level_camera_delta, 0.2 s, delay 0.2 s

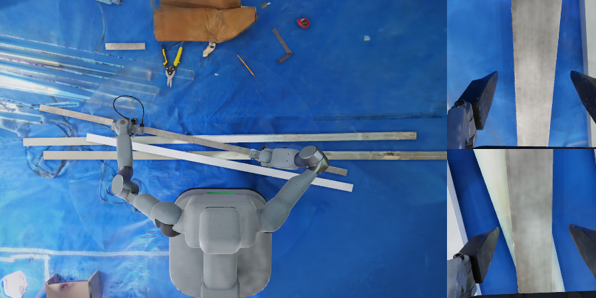R 244 2376 -142, 0 100 0, 21 0 98, 70. L -516 2379 19, 0 100 1, -21 1 -98, 70. Camera 2408, 1 100 -5, 100 -1 0

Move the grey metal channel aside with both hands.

R500501499500500500430 L501501500500499500430
